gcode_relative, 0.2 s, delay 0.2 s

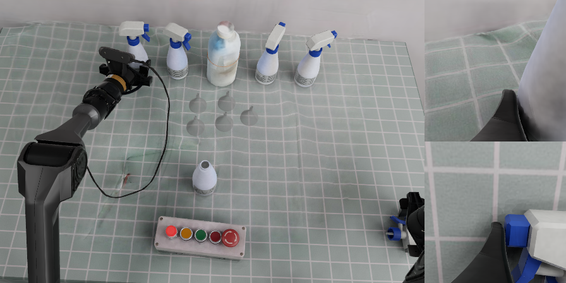R 202 -466 16, 2 -12 -99, -100 1 -2, 74. L 639 198 43, 89 -26 -36, -28 -96 0, 56. Camera -2 3 861, 44 -2 -90, 2 -100 3

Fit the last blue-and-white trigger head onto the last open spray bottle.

T1 G91 G1 X-0.8 Y-1.1 Z0.2 A0.0 B-0.1 C-0.2 S63.2
T2 G91 G1 X0.0 Y0.0 Z0.0 A0.0 B0.0 C0.0 S48.0
